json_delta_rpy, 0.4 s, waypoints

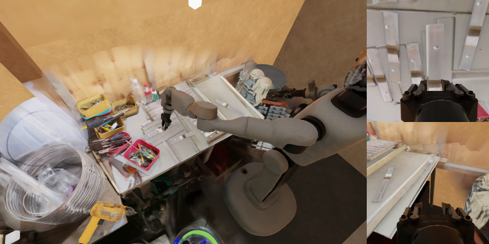R 385 -319 150, 77 28 -57, 34 -94 1, 45. L 579 556 71, -1 27 -96, -100 -4 0, 33. Camera -75 755 1079, 51 -28 -81, -49 -87 -1

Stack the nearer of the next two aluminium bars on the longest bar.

{"right": {"position": {"x": -0.3, "y": -0.5, "z": -0.6}, "rotation": {"roll": 0.2, "pitch": -0.1, "yaw": 0.0}, "grip": 0.45}, "left": {"position": {"x": -3.4, "y": -25.1, "z": 43.6}, "rotation": {"roll": 0.3, "pitch": 0.1, "yaw": -0.1}, "grip": 0.00}}
